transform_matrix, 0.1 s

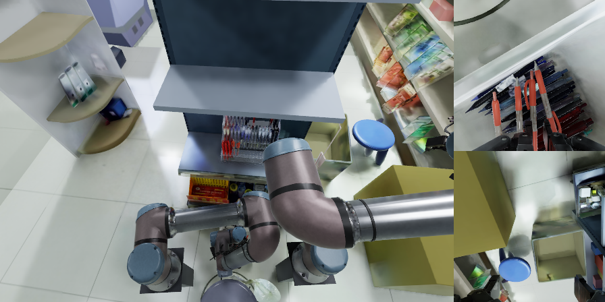R 243 -661 432, 43 -21 -88, 42 91 -1, 87. L 200 -15 -468, 12 5 -99, 59 80 11, 16. Camera -102 23 998, 57 -1 -82, -4 -100 -2
right matrix: -0.802 0.417 0.427 0.243 0.361 0.909 -0.208 -0.661 -0.475 -0.013 -0.880 0.432; gripper: 0.087
left matrix: -0.800 0.588 0.123 0.200 0.596 0.802 0.046 -0.015 -0.071 0.110 -0.991 -0.468; gripper: 0.016

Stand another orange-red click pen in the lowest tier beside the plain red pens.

right gripper: 0.088
left matrix: -0.796 0.593 0.123 0.199 0.601 0.798 0.044 -0.015 -0.072 0.109 -0.991 -0.471; gripper: 0.015
